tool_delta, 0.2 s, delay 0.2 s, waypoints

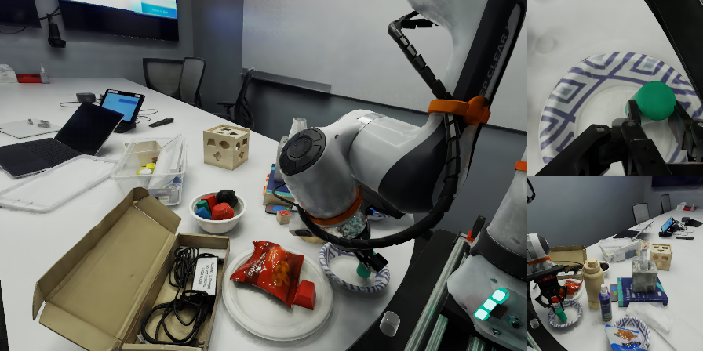R 244 378 405, 55 78 29, 44 2 -90, 30. Camera 444, 3 44 90, 100 -8 0

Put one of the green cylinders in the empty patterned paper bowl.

R491501504501496501470
